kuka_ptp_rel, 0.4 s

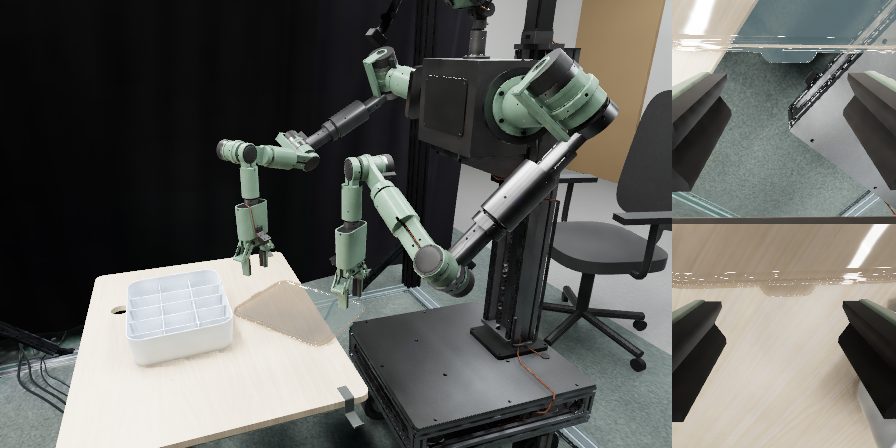R joints 154 -90 -112 -50 31 105 -93, 620 -133 87, 0 0 -100, 79 61 0, 56. L joints 45 95 -35 -97 -41 112 -36, 422 122 89, 0 0 -100, -76 -65 0, 55. Torso joints 505. Base. Camera 779 1123 677, -29 -89 -34, -95 30 0

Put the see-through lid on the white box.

R: PTP_REL {A1 -0.18, A2 -1.28, A3 2.52, A4 0.92, A5 -3.03, A6 -0.35, A7 -2.70}
R: GRIP(58.4)
L: PTP_REL {A1 -0.10, A2 0.29, A3 0.39, A4 0.44, A5 0.00, A6 -0.37, A7 0.05}
L: GRIP(57.9)
